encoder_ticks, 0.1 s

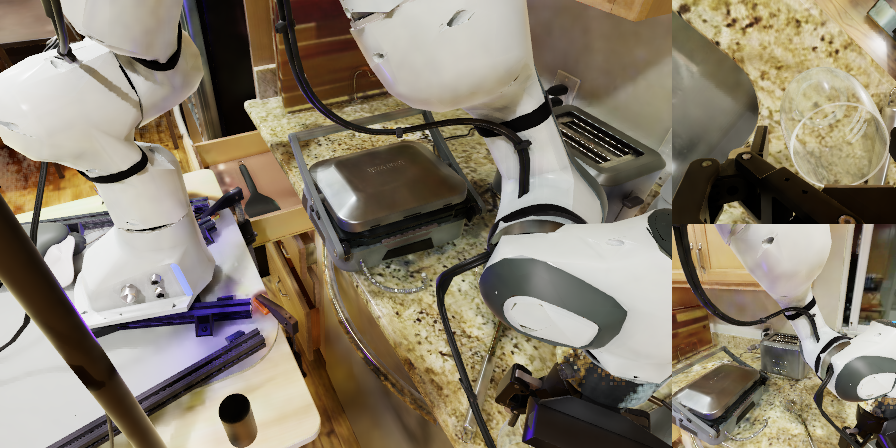R joints -57 33 5 -115 -3 149 -89, 373 -480 99, 1 -1 -100, -63 78 -2, 84. Camera 38 -569 664, 31 67 -68, 91 -42 0
1397,2426,2109,744,2012,3739,1034,84

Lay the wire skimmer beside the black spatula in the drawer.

1411,2344,2113,707,2019,3683,1054,75
